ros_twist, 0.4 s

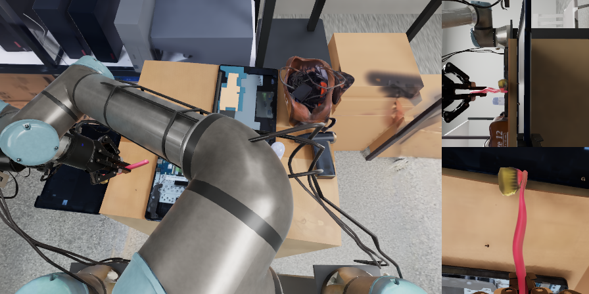R 314 267 71, -1 -55 -83, 100 3 -4, 9. L 362 521 -26, -9 -100 0, -1 0 -100, 7. Camera 68 1 762, 41 1 -91, 1 -100 -1

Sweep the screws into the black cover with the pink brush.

right_twist: {linear: {x: -0.015, y: -0.052, z: 0.033}, angular: {x: -0.02, y: 0.00, z: -0.02}}
right_gripper: {position: 0.000}
left_twist: {linear: {x: 0.000, y: 0.000, z: 0.000}, angular: {x: 0.00, y: 0.00, z: 0.00}}
left_gripper: {position: 0.000}
